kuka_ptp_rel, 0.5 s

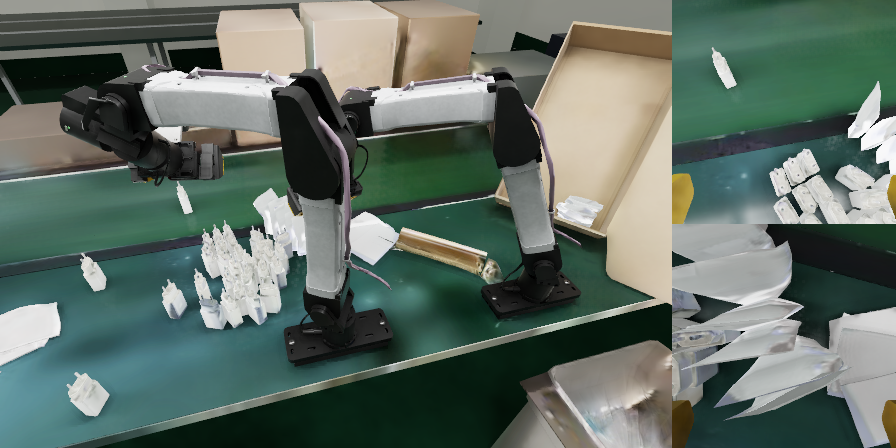R joints 63 118 106 -61 12 45, 242 190 149, 31 17 -93, 29 -95 -8, 92. L joints 60 90 88 -69 45 63, 265 442 263, 72 -14 -68, -18 -98 1, 94. Camera -361 305 613, 74 -19 -65, -24 -97 0

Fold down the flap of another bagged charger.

R: PTP_REL {A1 0.00, A2 0.62, A3 -3.92, A4 3.98, A5 0.00, A6 -12.39}
R: GRIP(93.7)
